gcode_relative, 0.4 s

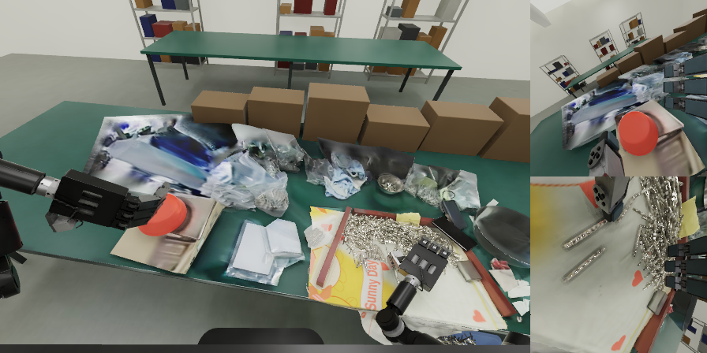R 446 -565 27, 7 -16 -98, -6 99 -16, 114, tips -113 -42 143, -163 -175 128, -137 -196 130, -109 -214 123. L 478 410 385, 90 29 -33, 31 -95 -2, 114, tips -112 41 144, -161 174 130, -136 197 129, -109 215 122. Base. Camera 42 0 884, 72 -1 -70, 0 -100 1

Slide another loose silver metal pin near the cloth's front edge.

T1 G91 G1 X-4.3 Y-3.8 Z0.3 A0.1 B-0.4 C-4.8 S114.0
